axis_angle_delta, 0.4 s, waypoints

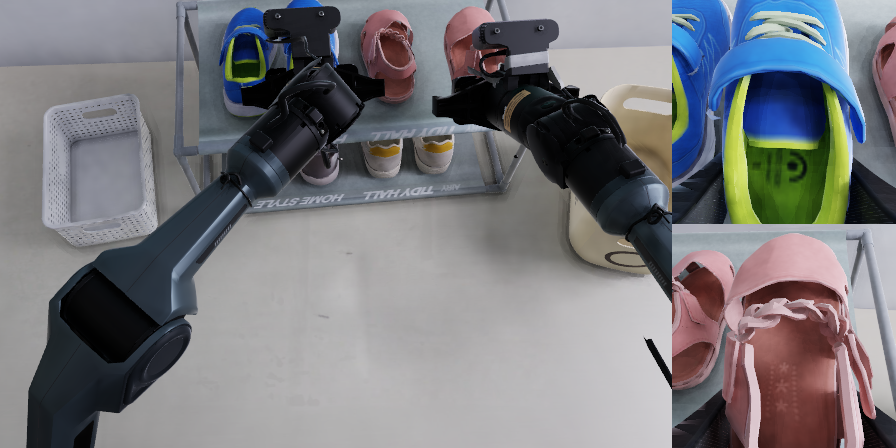R 475 -171 260, 76 13 -64, 13 -99 -5, 57. L 491 41 241, 68 8 -73, 10 -100 -2, 57. Camera 9 8 855, 43 0 -90, 0 -100 0

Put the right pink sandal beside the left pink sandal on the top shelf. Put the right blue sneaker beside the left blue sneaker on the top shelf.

right position: 4.1 1.9 -1.5; rotation: -0.68 0.45 -0.57 4.0; gripper: 1.9
left position: 3.1 -0.3 -2.1; rotation: -0.36 0.88 -0.32 4.2; gripper: 1.6
